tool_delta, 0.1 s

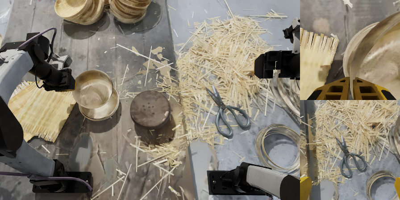R 337 480 301, -1 87 49, 100 1 0, 94. L -312 692 354, 27 96 5, 96 -27 3, 1. Camera 801, -2 92 40, 100 2 0

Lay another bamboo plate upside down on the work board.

R500500500500500500500 L536470457515517513499
